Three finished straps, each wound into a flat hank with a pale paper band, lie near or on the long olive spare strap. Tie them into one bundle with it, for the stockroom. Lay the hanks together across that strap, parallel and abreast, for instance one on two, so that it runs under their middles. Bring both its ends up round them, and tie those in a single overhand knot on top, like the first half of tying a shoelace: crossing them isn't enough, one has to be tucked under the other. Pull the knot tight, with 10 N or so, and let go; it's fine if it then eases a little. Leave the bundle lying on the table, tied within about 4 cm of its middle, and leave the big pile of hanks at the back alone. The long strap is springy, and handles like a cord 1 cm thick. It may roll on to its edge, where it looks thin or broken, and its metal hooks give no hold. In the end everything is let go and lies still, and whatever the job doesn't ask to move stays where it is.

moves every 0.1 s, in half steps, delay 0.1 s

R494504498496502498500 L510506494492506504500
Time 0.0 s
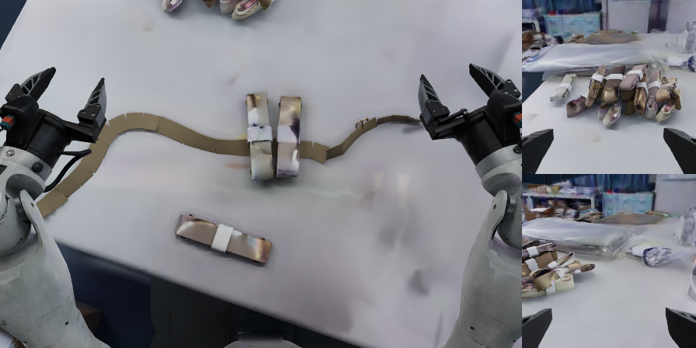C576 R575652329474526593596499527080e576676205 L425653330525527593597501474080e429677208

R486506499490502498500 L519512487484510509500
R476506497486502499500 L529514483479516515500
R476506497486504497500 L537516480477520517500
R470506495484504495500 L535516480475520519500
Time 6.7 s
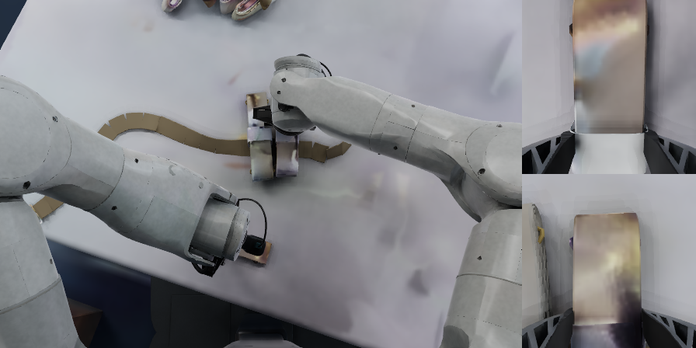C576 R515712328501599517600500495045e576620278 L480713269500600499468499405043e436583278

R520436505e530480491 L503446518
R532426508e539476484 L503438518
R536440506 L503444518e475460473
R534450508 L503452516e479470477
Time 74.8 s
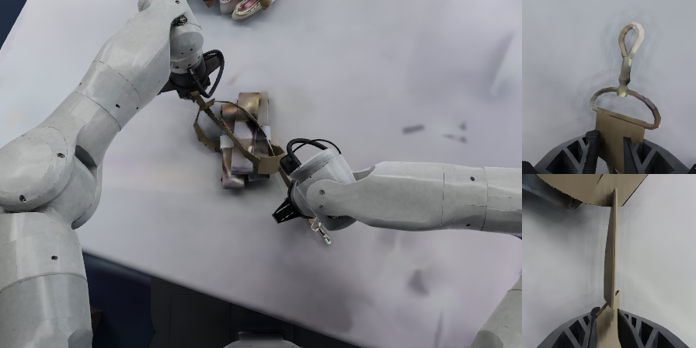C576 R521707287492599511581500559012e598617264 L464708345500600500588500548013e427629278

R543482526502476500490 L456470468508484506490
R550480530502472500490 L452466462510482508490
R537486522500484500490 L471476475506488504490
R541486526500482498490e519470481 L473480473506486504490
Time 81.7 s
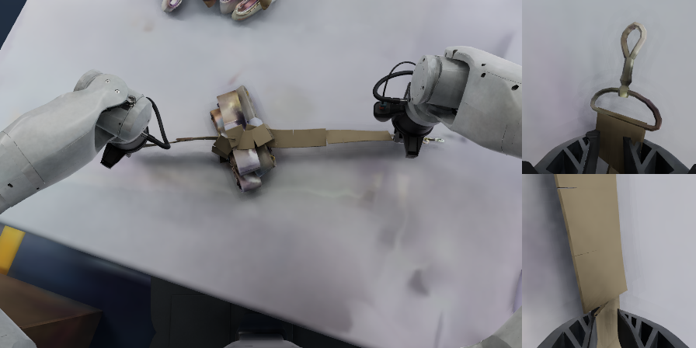C576 R573710323500600501511499599012e595595265 L433710318482598511547499588012e395620257

R488508497498500502540 L504510498498502500539
R488500501500500502530e504508500 L504502500500500500529
R488500501500500502510 L506502498500500498509
R490500496 L506502498
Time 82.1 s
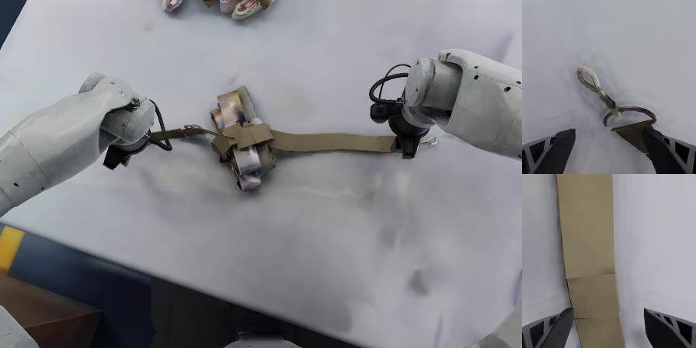C576 R573711323501600501511499599050e595597266 L432711318482598510547500588049e395621257

R490500496 L506502498
R492500498 L504500498
R494500498 L504500498
R494500500
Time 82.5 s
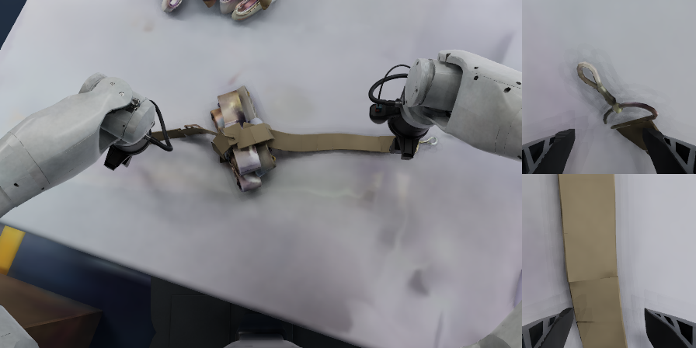C576 R572711322500600501511499599050e595596266 L433711318482598510548500588050e395621257

R500468500500500502505 L498470500500500500505
R504438500500500500505 L496438500500500500505
R510406508502500500509 L494406506502500500509
R510390508502500500507 L494390506502500500507
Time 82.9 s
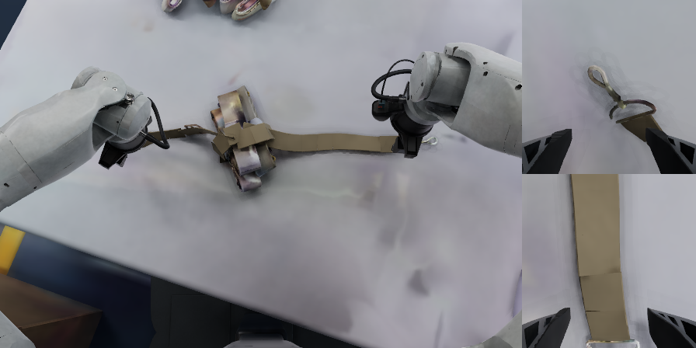C576 R572701321500600498510502599057e597592263 L432701317482598508548501588057e394618256

R509400512504500500508 L496402508504500500508e487476487
R507418512504500500505e519476469 L496420508504500500505e492482490
R506456506e515494481 L498458504
R502486504 L500484506
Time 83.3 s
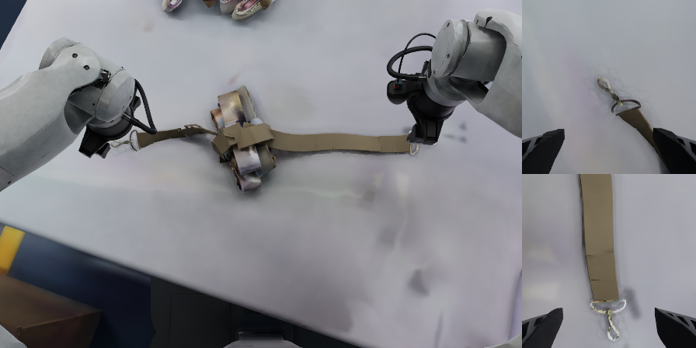C576 R573685322500600500510500599065e599586258 L431686318482598510547500588065e392614254

hold
hold
hold
hold
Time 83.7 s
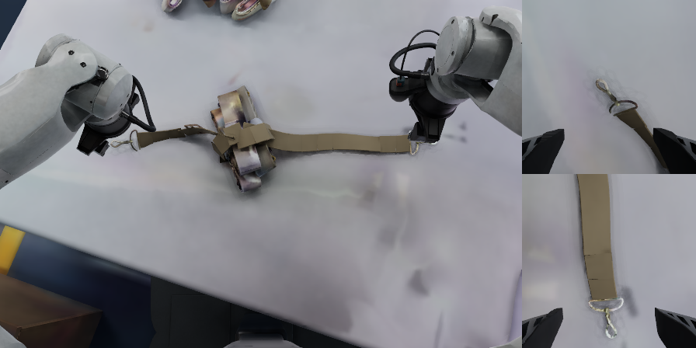C576 R573685322500600500510500599065e600586257 L431686318482598510547500588065e392613254

hold
hold
hold
hold
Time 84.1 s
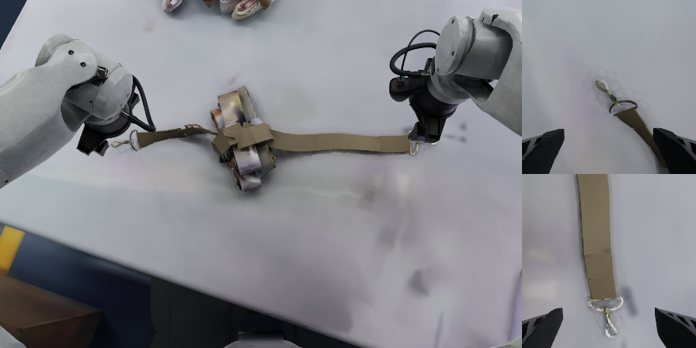C576 R573685322500600500510500599065e600586257 L431685318482598510548500588065e392613254

hold
hold
hold
hold
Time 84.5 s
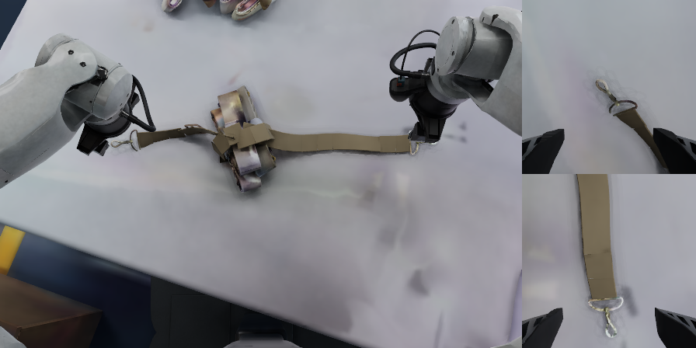C576 R573685322500600500510500599065e600586257 L431685318482598510548500588065e392613254

hold
hold
hold
hold
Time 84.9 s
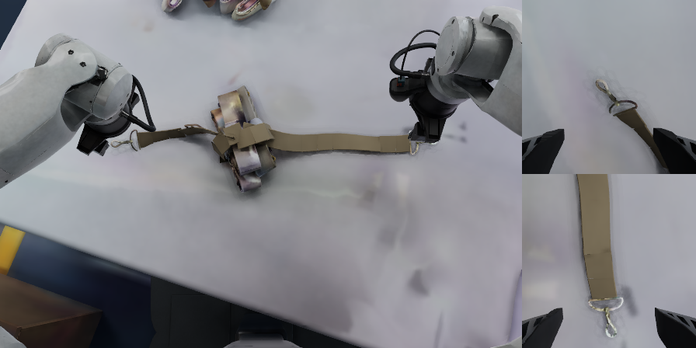C576 R573685322500600500510500599065e600586257 L431685318482598510548500588065e392613254

done
